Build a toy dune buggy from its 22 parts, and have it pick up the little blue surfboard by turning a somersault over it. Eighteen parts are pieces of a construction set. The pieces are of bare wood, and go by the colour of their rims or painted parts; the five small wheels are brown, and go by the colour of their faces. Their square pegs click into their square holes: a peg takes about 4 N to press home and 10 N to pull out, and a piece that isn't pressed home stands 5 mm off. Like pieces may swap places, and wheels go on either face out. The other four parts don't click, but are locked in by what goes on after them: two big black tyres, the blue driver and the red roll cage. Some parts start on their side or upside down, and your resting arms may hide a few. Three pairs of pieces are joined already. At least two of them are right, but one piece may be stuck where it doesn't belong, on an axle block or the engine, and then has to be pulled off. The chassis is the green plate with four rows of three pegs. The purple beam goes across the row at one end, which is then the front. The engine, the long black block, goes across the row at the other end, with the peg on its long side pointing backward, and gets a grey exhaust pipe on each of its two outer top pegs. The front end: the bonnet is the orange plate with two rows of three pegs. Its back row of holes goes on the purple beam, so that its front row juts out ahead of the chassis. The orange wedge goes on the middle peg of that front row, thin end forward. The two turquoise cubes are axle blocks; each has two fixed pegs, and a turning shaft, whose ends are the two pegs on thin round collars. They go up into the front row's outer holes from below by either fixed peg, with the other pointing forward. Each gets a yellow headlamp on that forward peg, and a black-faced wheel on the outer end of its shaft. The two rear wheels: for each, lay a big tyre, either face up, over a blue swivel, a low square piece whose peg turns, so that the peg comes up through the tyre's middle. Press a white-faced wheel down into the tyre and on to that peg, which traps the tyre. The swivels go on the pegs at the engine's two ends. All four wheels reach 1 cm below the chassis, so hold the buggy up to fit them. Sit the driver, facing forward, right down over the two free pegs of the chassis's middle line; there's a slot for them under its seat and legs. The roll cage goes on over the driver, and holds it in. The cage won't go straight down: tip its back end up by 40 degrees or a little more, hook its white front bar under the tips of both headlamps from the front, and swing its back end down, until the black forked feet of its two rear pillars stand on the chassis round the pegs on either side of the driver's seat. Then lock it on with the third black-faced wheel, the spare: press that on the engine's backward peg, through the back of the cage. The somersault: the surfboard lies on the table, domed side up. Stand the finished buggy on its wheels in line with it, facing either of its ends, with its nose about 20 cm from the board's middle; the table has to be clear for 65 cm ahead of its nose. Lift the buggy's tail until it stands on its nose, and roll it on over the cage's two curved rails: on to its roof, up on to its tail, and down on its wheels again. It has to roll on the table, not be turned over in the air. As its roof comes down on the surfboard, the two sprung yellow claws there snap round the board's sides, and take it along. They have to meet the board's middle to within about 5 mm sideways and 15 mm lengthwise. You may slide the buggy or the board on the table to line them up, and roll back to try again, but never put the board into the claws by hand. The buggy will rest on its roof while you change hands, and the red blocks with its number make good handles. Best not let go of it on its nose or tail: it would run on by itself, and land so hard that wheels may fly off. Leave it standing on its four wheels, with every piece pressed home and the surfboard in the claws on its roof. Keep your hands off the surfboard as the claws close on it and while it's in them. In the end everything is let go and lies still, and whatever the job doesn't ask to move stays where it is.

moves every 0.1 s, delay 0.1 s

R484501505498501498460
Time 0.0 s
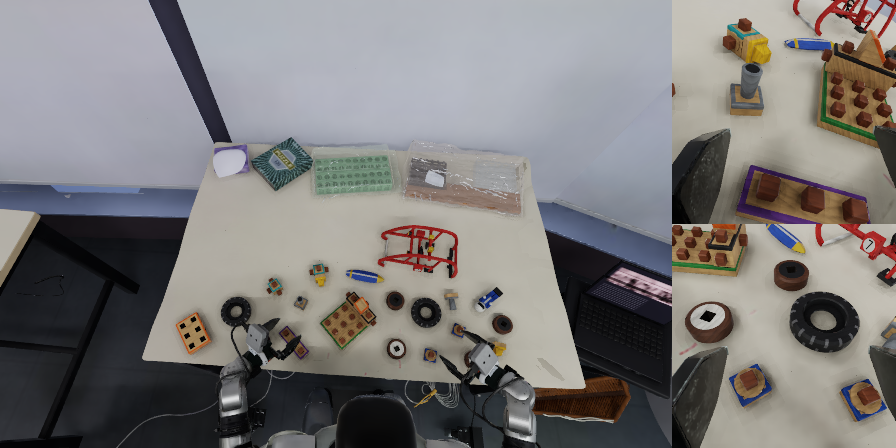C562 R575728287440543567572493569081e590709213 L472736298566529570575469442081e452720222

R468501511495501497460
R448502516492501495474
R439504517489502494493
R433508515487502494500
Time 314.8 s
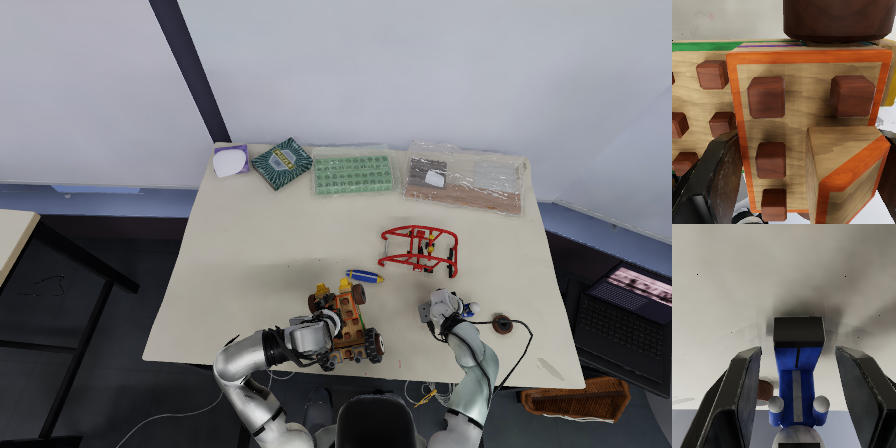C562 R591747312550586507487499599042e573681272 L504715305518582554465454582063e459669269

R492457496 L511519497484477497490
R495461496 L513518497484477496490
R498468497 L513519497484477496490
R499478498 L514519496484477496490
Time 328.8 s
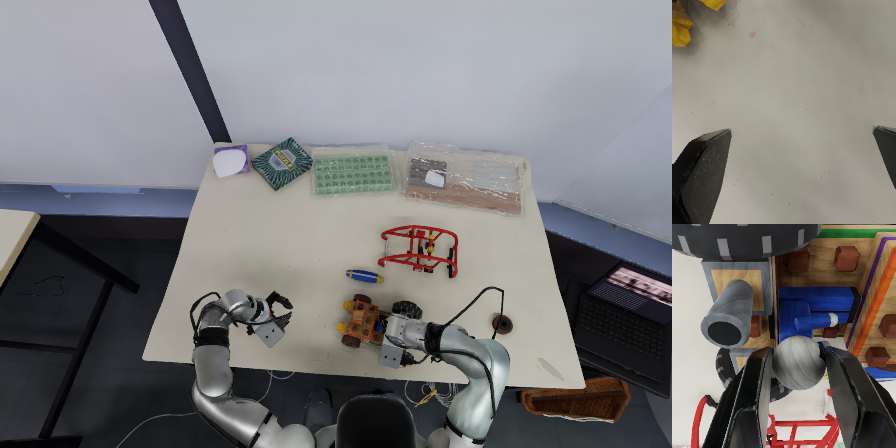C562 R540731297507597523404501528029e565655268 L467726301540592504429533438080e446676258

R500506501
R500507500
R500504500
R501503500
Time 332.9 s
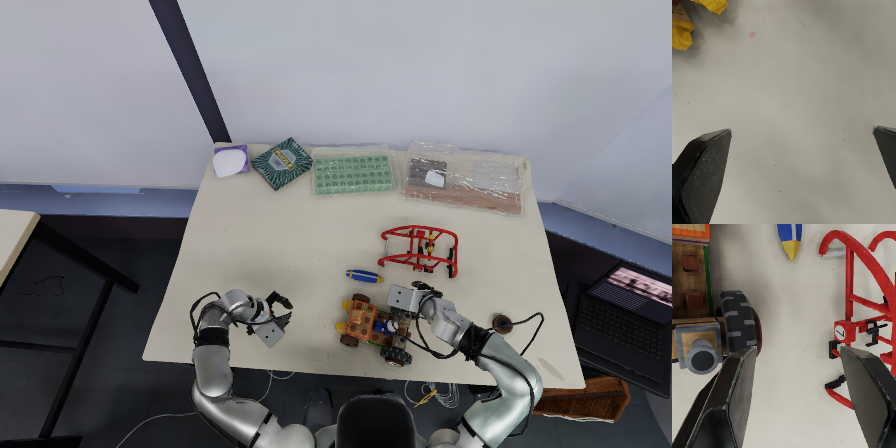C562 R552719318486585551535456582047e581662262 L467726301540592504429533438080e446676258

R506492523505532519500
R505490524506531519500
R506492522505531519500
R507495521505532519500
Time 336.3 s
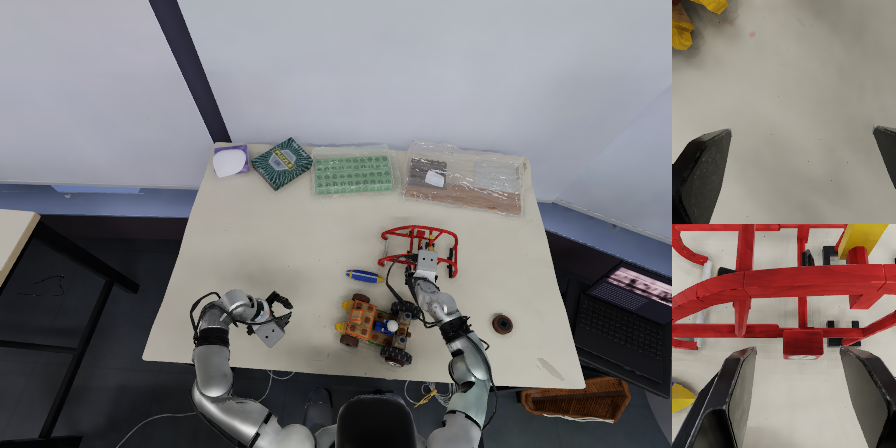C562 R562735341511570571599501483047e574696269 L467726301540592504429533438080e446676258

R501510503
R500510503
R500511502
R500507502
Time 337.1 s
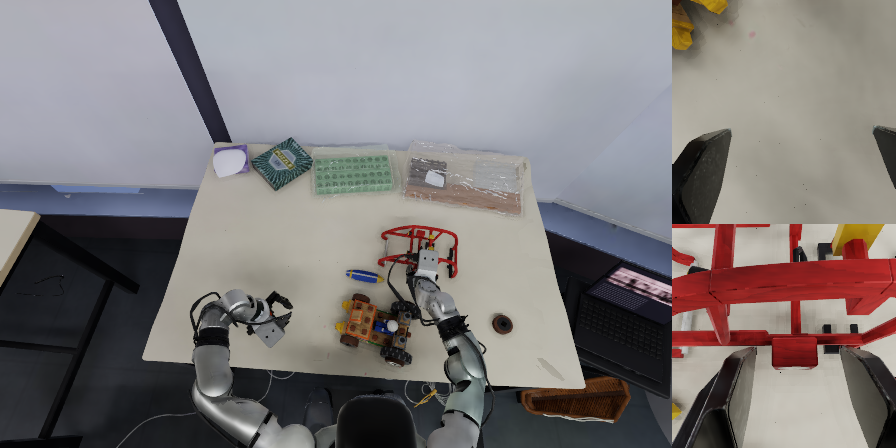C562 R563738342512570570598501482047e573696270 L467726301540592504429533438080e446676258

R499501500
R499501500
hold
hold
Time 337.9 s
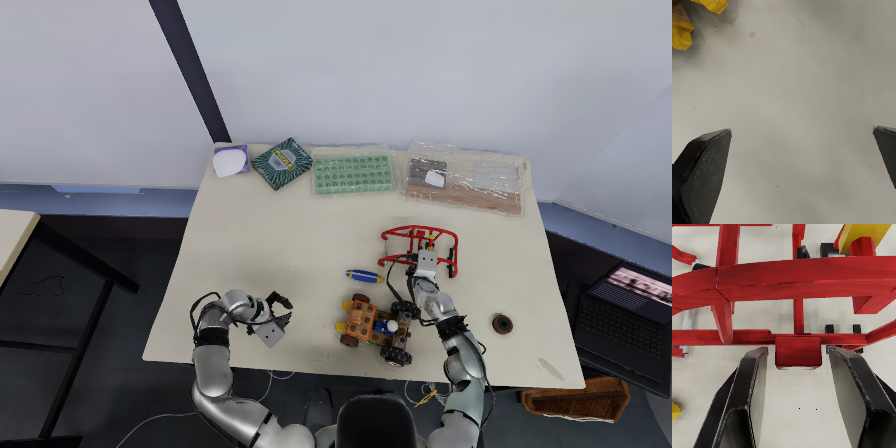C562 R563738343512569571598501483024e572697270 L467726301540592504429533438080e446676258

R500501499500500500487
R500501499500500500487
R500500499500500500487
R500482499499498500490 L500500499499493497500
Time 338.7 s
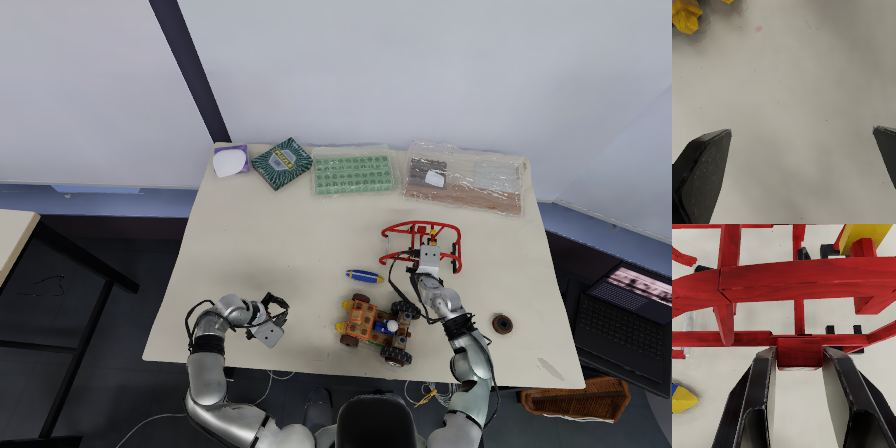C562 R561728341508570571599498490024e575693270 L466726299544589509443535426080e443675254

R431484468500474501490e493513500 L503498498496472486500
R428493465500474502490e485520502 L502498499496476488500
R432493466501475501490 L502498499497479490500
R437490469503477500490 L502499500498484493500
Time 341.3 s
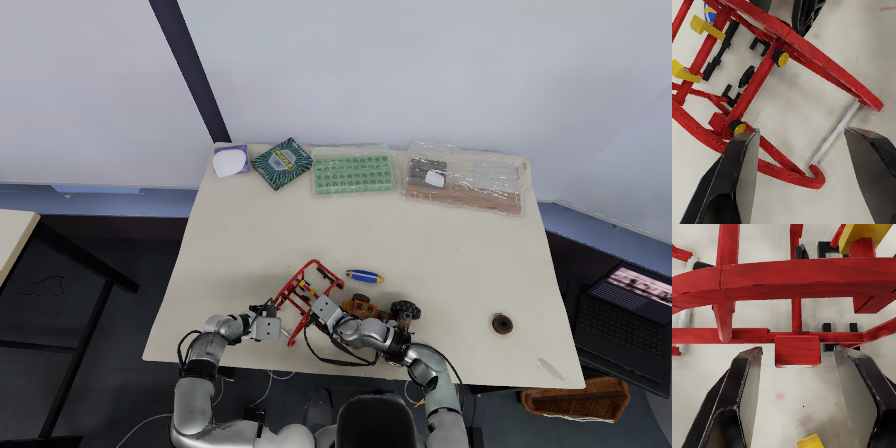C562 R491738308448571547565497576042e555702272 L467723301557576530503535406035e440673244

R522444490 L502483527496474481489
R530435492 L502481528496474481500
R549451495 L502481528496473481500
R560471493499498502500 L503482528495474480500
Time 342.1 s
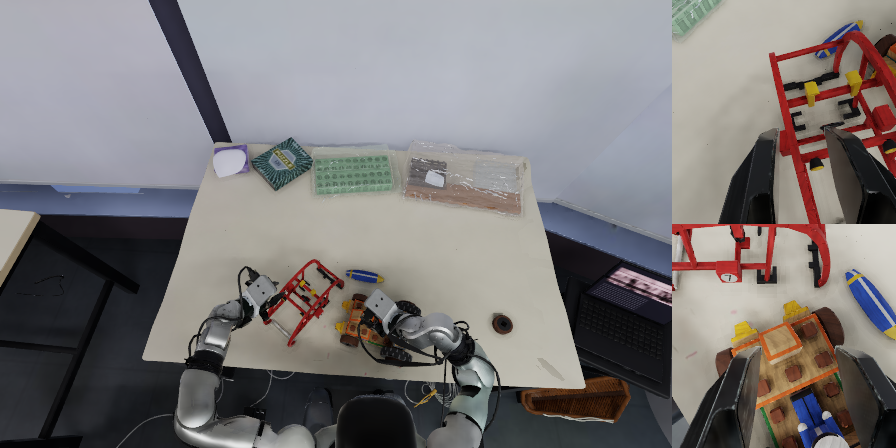C562 R528718304447572544565501576042e581695262 L468712320558555560568508427025e441673247

R575492504503500501500e552472450 L505500513498488491500
R573491505504499501500 L505505510499493494500
R567496503503497502500 L504504506500497497500
R570496506504498501500 L503500504
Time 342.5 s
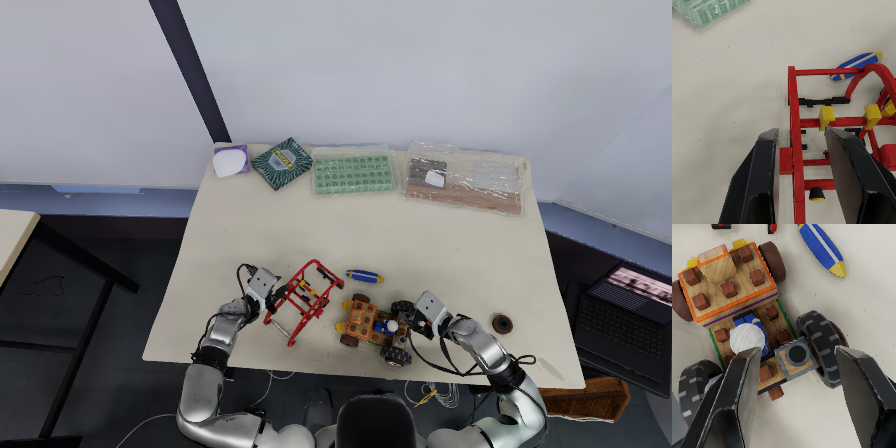C562 R555719303447573543565503576042e596689247 L470713323556552565576499435025e441674249

R555508507505498501500 L500499503
R541518507505499500500 L501499502
R525520505504499500500
R520518504
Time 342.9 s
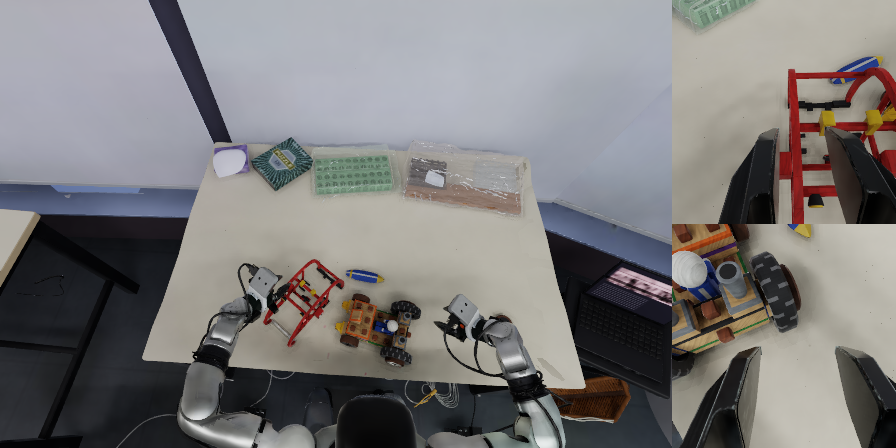C562 R571725303445571545564502576042e598687239 L470713323555552565577499436025e442674249

R513510502
R508504501
R505499500
R504499501
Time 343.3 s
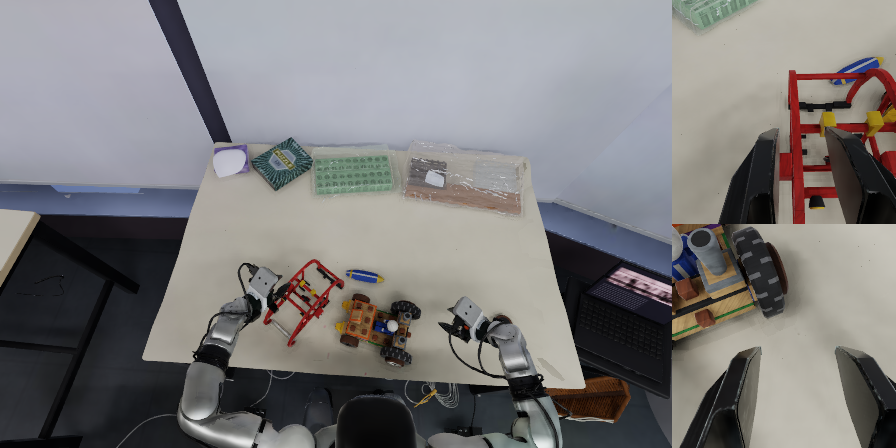C562 R573728304445570545564501577042e598689239 L470713323555551566577499436025e442674250

R504499501
R503499501
R502498500
hold
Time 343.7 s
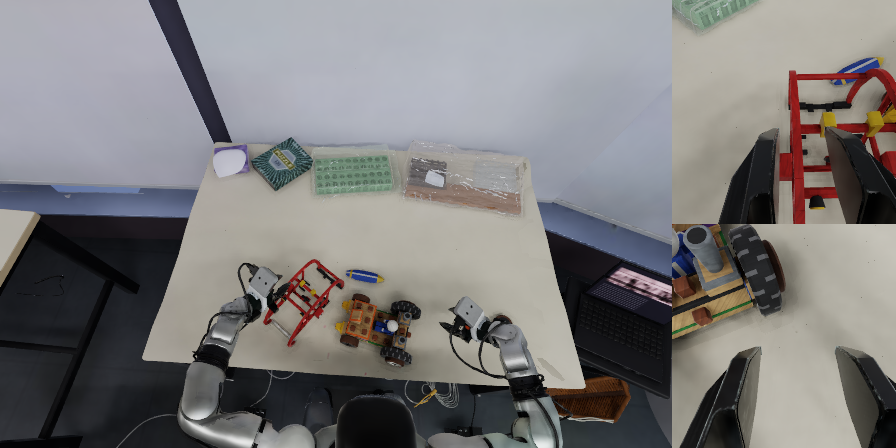C562 R574728304446571545564500576042e598689239 L470713323555551566577499436025e442674250

hold
hold
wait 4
L502507503
L504514506
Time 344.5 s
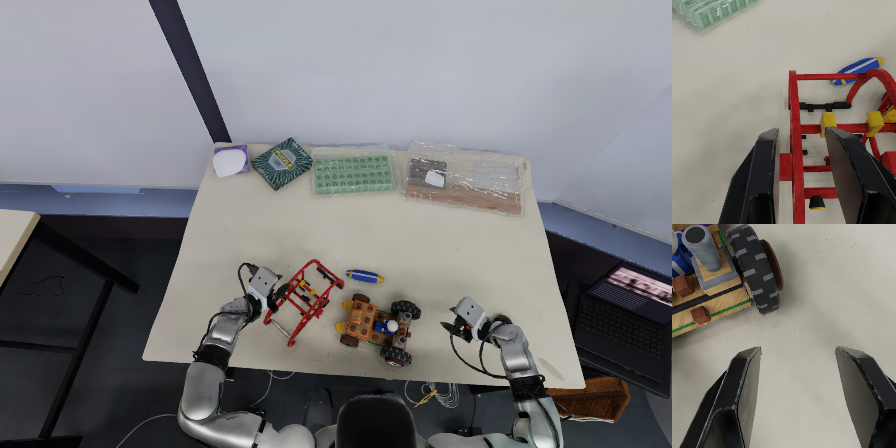C562 R574728304446571546565500576042e598689238 L470713324555551566577500436025e442674250

L504519508
L502518507
L501514506
L500509503
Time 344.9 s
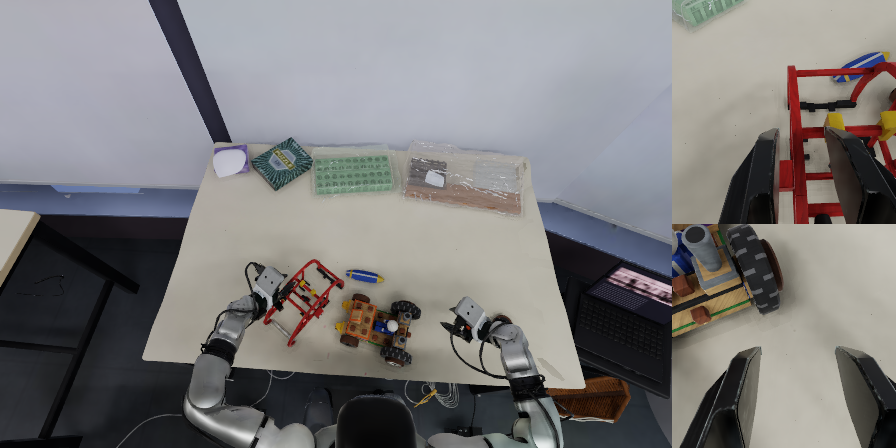C562 R574728304446571546565500576042e598689238 L473719326556551565576500435025e443676254

L500508502
L500508502
L501510503
L500509503
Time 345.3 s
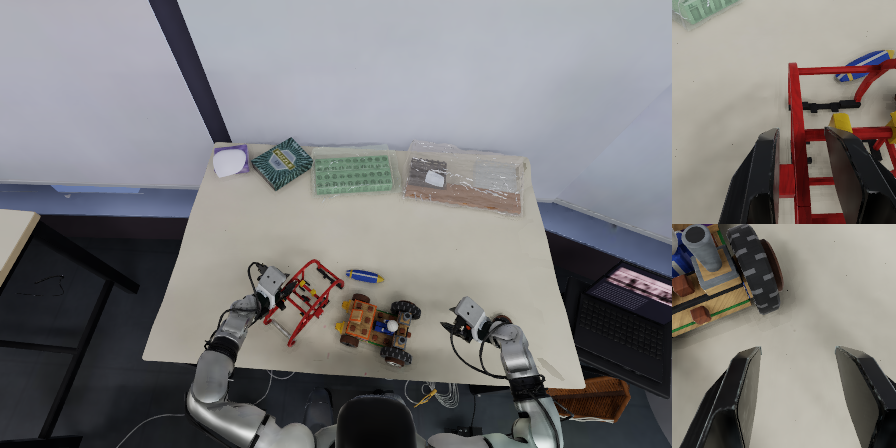C562 R574728304446571546565500576042e598689238 L474721327556551565576501435025e444677255

L500509503
L500508502
L499506500
L498503499
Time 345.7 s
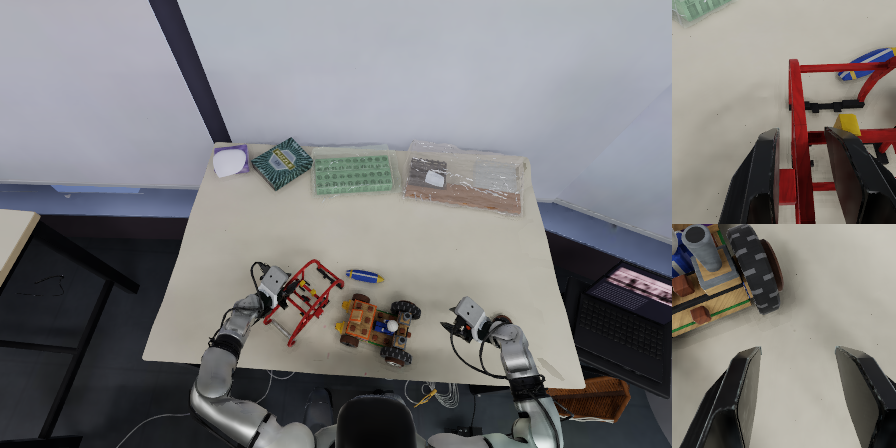C562 R574728304446571546565500576042e598689238 L474724328556551565576501435025e444679257

L498502499
L498503499
L498502499
L498502499
L499501499
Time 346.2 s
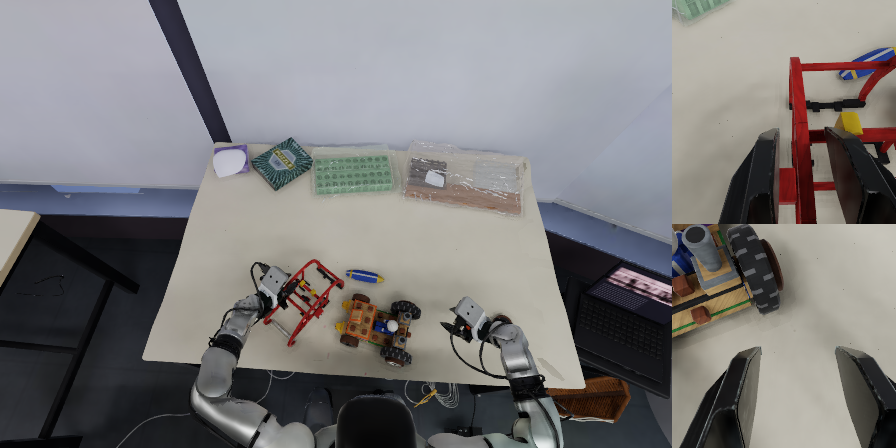C562 R574728304446571546565500576042e598689238 L474724328556551566576500435025e444679257

hold
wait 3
R496490501507496499489 L500501500500501500475
R492480501514491498489 L500501500500501500475
R488467503523486497493 L500485500501501502489
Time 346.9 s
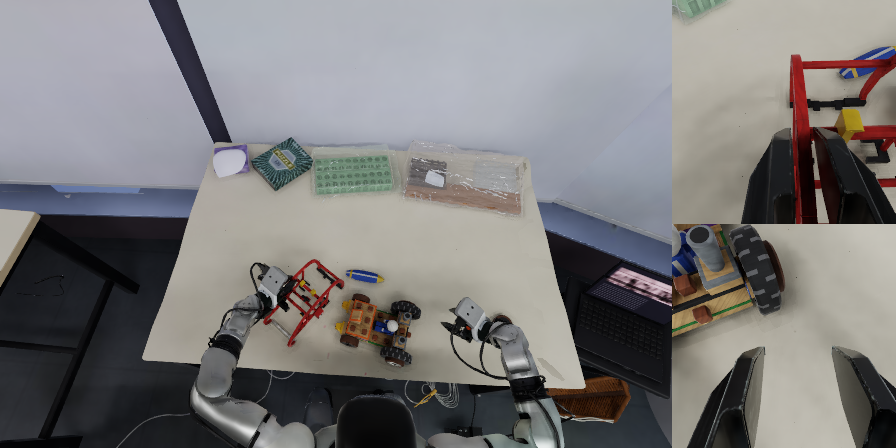C562 R574726303446570547563497578035e599688237 L474724328555551566577500436009e444679257

R484459505528482497500 L501470500503501504495
R483455505531481496500 L503468498510502513495
R483455505532481495500 L505476498516503522495
R476466505532481494500 L510484497521503528495
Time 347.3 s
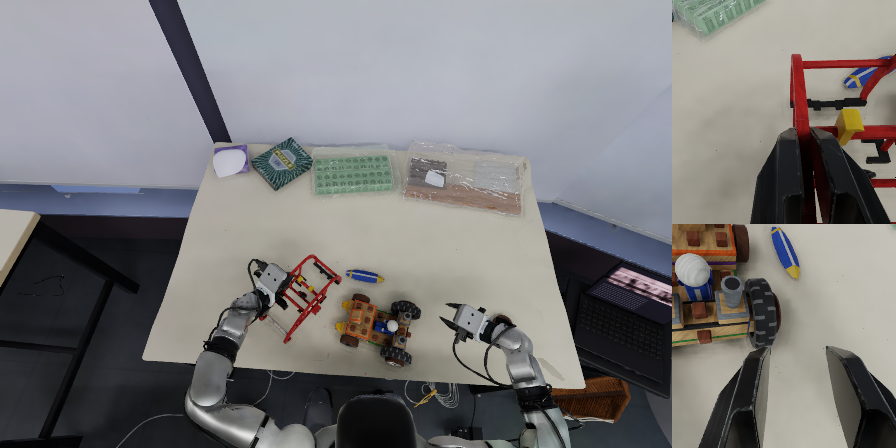C562 R569714304438557554546470584031e599687234 L473716328551551569576511436006e443675254

R468477505532481494500 L515487496522504529495
R461491504530481495500 L519490494524506527495
R458498503529481494500 L521490493526507525495
R457502503529481494500 L523491493528510523495
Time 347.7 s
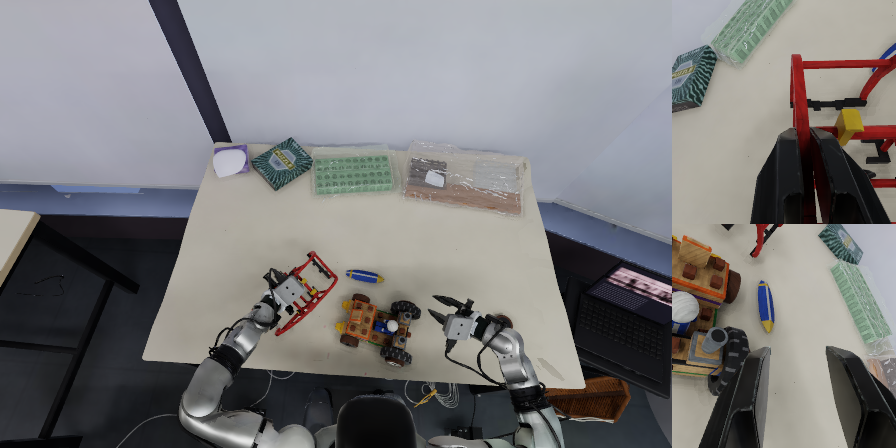C562 R556706307427538557522434572031e598692236 L477712326537544582562554443006e442674251

R457504502529481493500 L524492492529511522495
R457505503528482493500 L525494492529513520495
R458506503528482493500 L526494491530515519495
R457506502528482494500 L527494490530519516495
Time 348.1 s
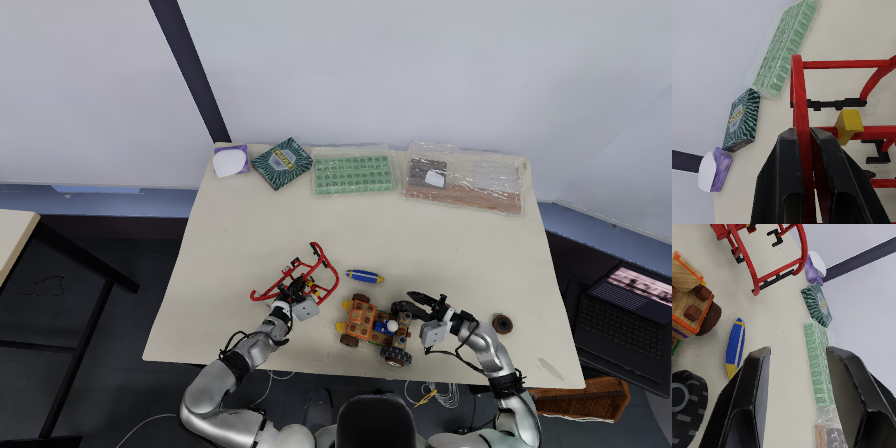C562 R543705309419526552505413550031e594700243 L482711324538526589542580458006e442675252

R457506501528481493500 L527494490530521514495
R456507501528481493500 L527494489529523511495e502517509
R456507501528481493500 L525494489529523511495e503518509
R462509500523483494500 L525491490528526507495
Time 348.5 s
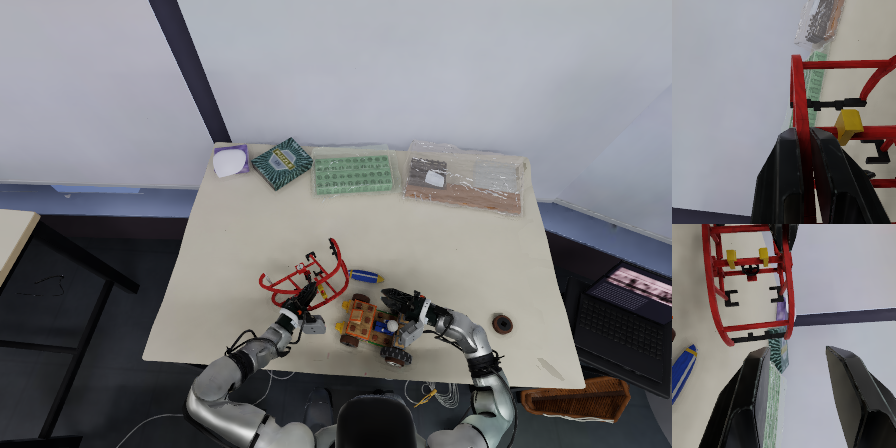C562 R526704311409514539489401511031e585705254 L491712320558504581520596482006e444681256

R469509500519486494500 L527488490527530504495
R475508500512491495500 L521493490520527503495
R478507500507494497500 L516496490516522503495
R485504499503496499500 L510497493511516502495
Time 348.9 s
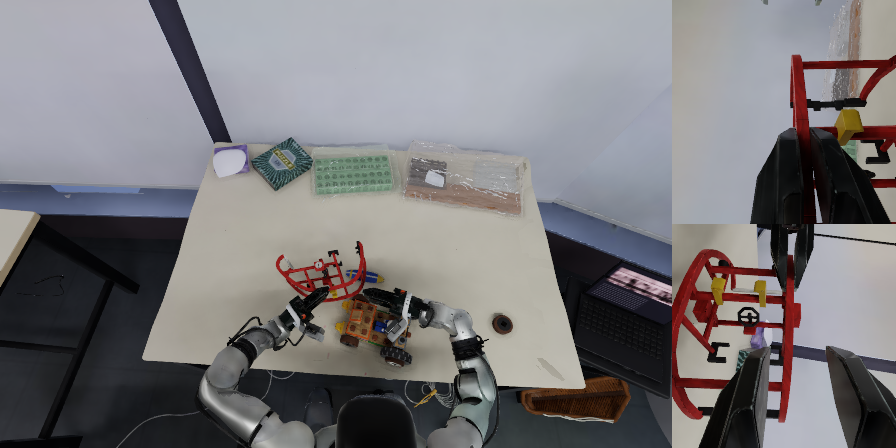C562 R518707313406514531483402491031e579706261 L499710316581487557514599503006e447686261

R490502499501497500500e491503504 L508497495509512501495
R494500498e494503502 L504498497505507500495
R494497498 L503497499503503499495
R496498499 L501497500
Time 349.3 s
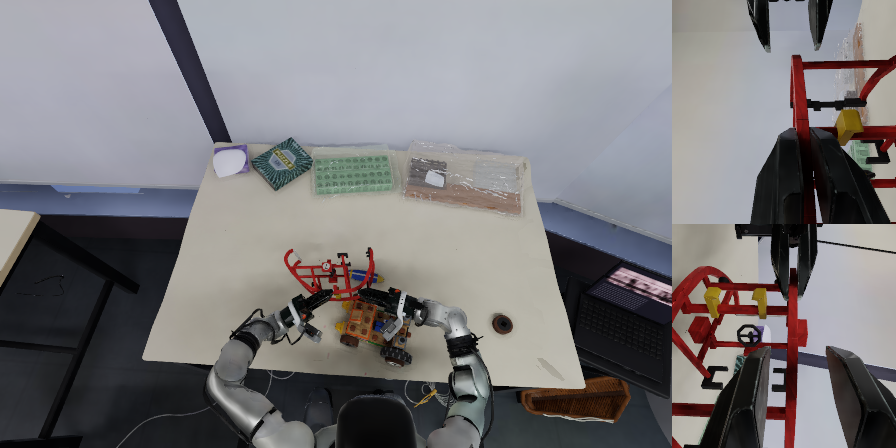C562 R516707313405514530483402490031e577706262 L501710315586484548513599508006e449687263

R495499498 L502497500
R496499498 L501497500
R497499498 L502497499
R498499499 L501498499
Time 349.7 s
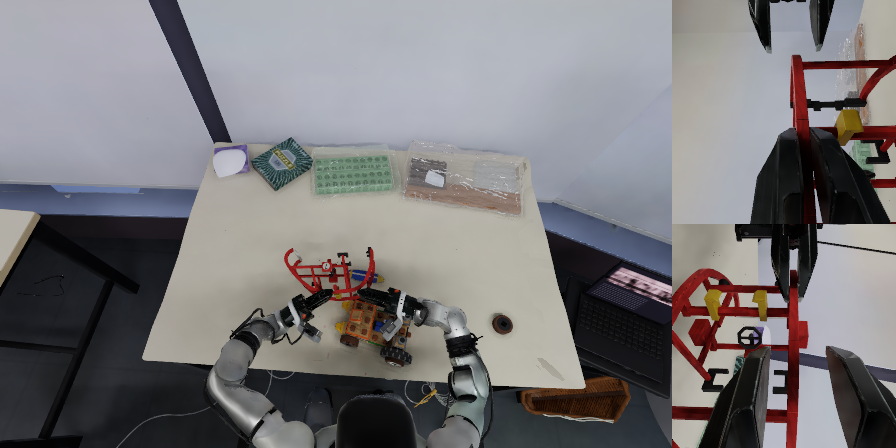C562 R516707312405514529483402490031e577706262 L501709315586484548514599508006e449687263

hold
hold
hold
hold
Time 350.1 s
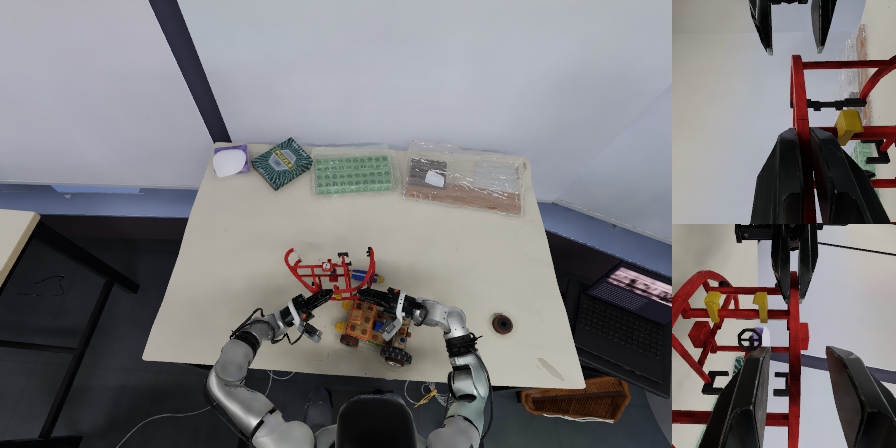C562 R515707312405514529483402490031e576706262 L501709315586483547514599509006e449687263

R494501501500499501500
R488503503499498503500
R485504504
R487506505
R490504504
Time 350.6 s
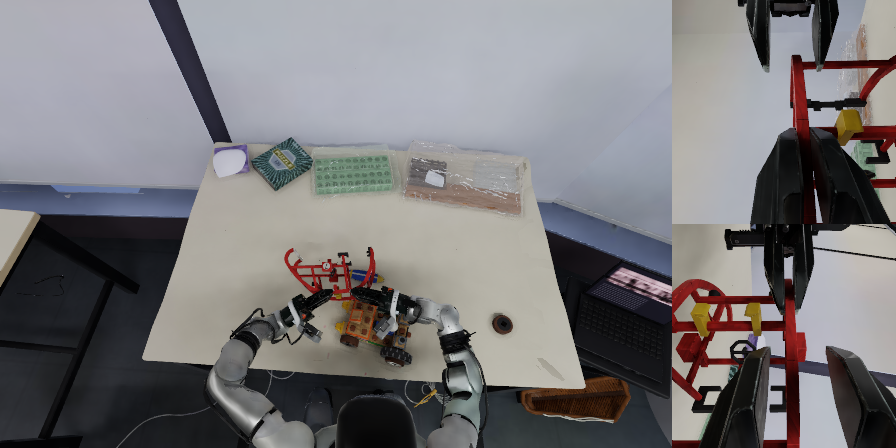C562 R511707313404511526486401490031e574706264 L501709315586483547514599509006e449687263

R493503504
R494503503
R494502503
R493502503
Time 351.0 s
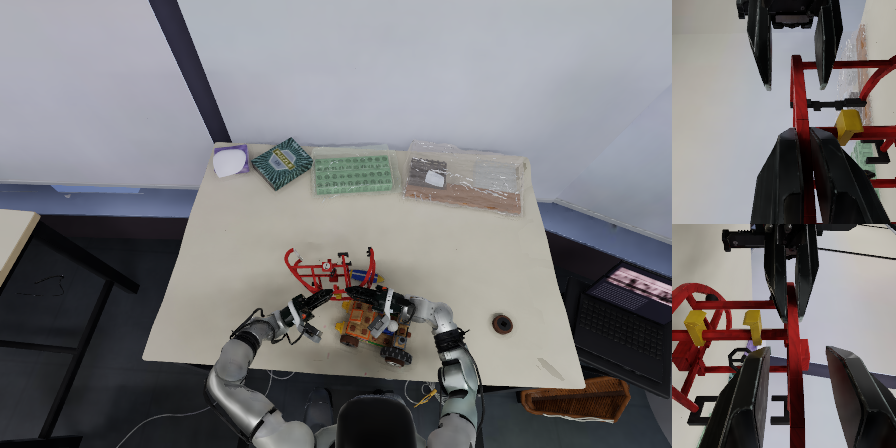C562 R508708314404511526486401490031e571707265 L501709315586483547514599509006e449687263

R493502504
R494503503
R497503502
R499502501
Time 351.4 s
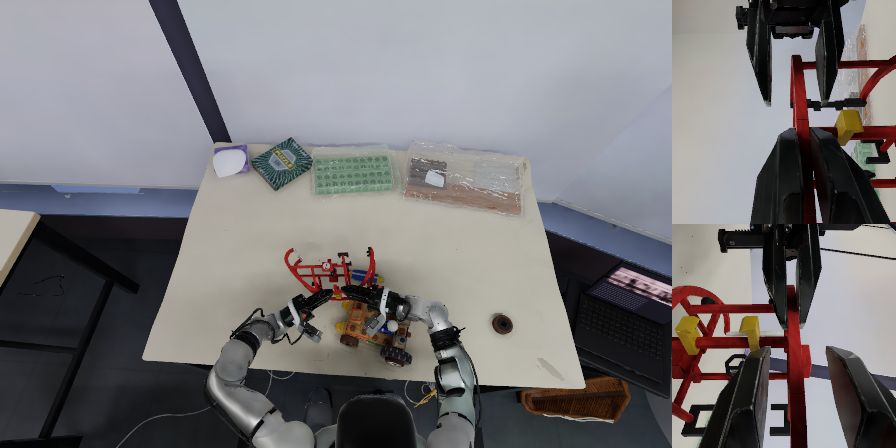C562 R506708315404511526486401490031e570707266 L501709315586483547514599509006e449687263

hold
hold
hold
R500500501500500500469
R500500501500500500469
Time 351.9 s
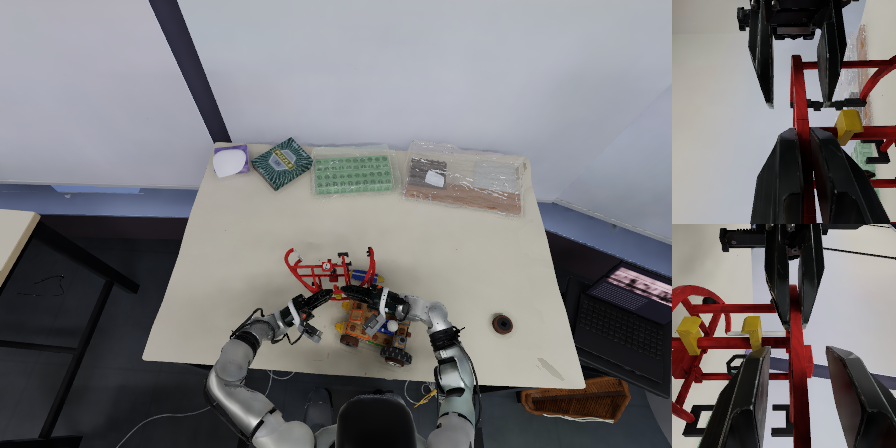C562 R505708315404511527486401491024e570707266 L501709315586483547514599509006e449687263

R500500500500500500483
R500500500500500500495
R500500500500500500494
R500500499500500500494
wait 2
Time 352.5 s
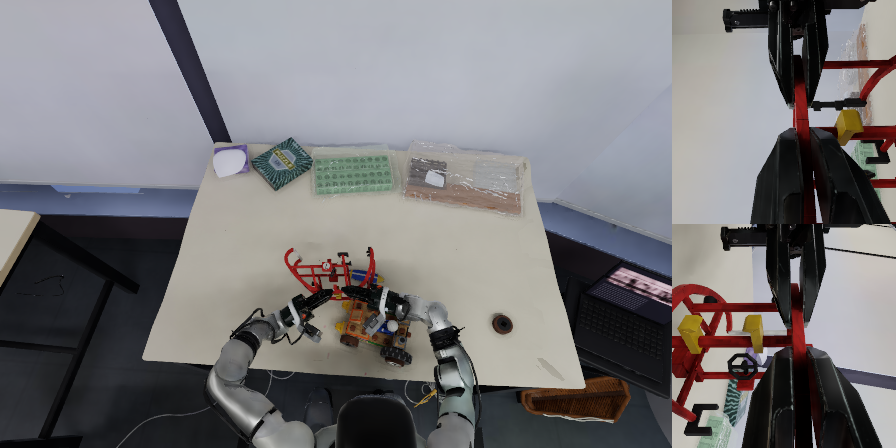C562 R506709315404511527486402491007e570706266 L501709315586483547514599509006e449687263

hold
hold
L501500501500500500514
L501500501500500500514
L501500500500500500511
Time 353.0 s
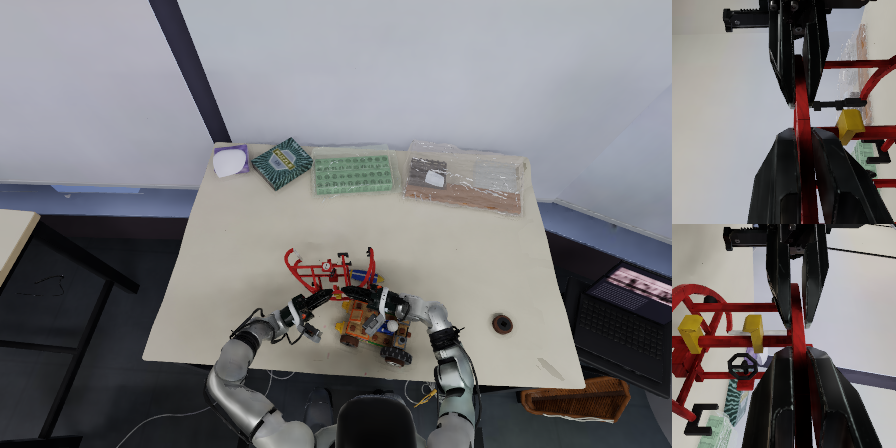C562 R506709315404512527485402491007e570707266 L501709315586483547514599509017e449687263

R500498501
R500498501
R500498501
hold
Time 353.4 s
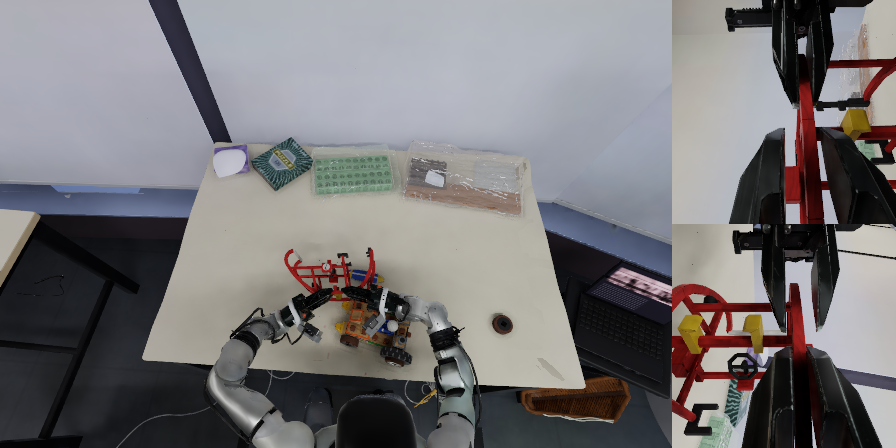C562 R505709315404512527485402491007e570707266 L501709315586483547515598509019e449687263

L485504491498499500500
L471506483496498499500
L457509478486494494500
L454511478476490490500
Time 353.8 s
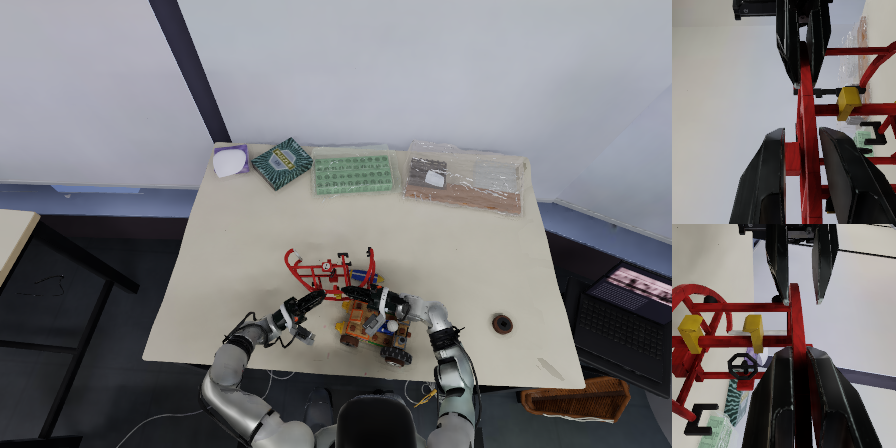C562 R506709315404512527485402491007e570707266 L494709313584483551515599507019e446686260

R501497501493504499494 L451510482470486486500
R501493502485509497494 L451510484468485485500
R502488503477514497494 L458512487471488487500
R502484503472517496494 L463511489476490489500
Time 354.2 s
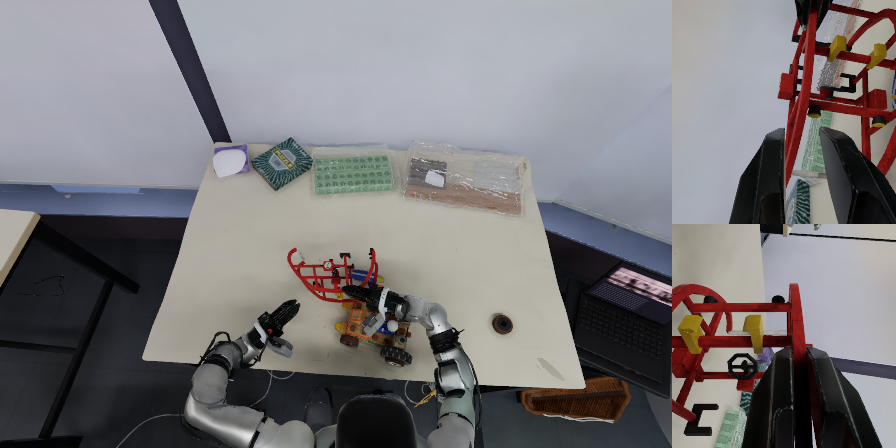C562 R506708316407518532482402502007e570708265 L477711308573491568530593480019e441683251

R502484503469519496494 L472510492482492493500
R503486503468519495494 L477508492486493496500
R504488503468519495494 L486507494491496498500
R505488504468520494494 L492506496494498499500
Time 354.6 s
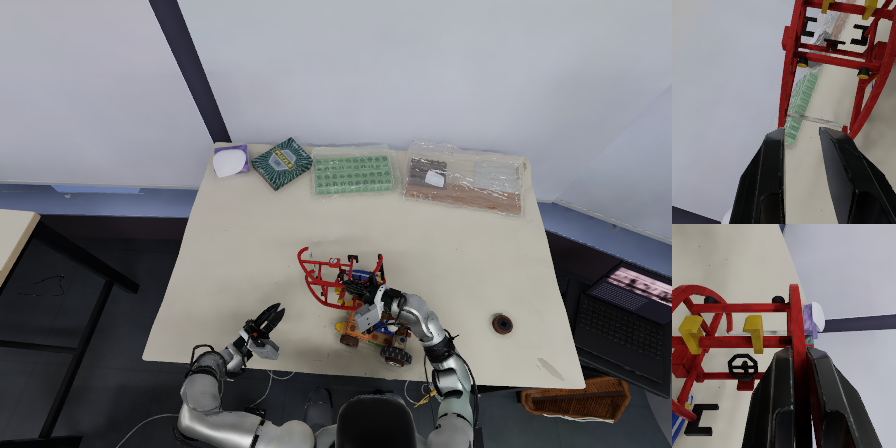C562 R506702317418537543483412545007e567707266 L468713306566499575541585466019e440681248

R505490504467520494494 L497506497496500500500
R506492504467521494494 L498507497497500501500
R507495504467521493494 L498506497
R509497505467522493494 L498506497
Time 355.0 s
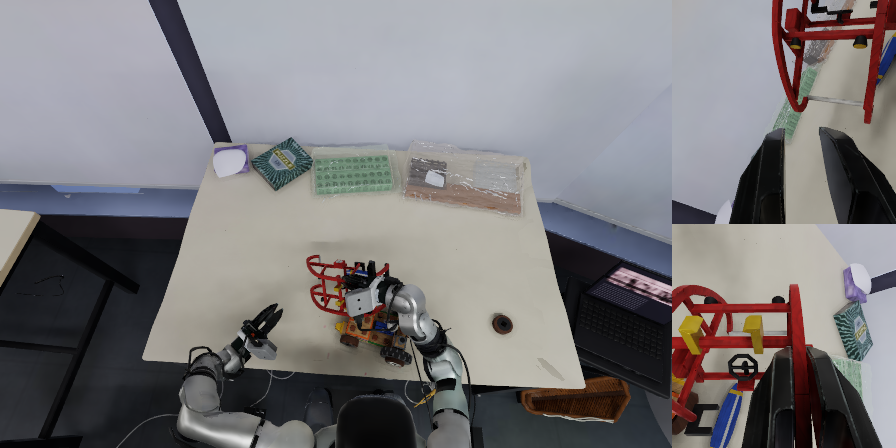C562 R506696318427555542491432573007e562699272 L468713306565499576542584465019e440681247

R510498506467522492494 L498505498
R509499506466522493494e486450509 L498504498
R508503506466522492494e484450504 L499503499
R509508503465522493494 L501501499
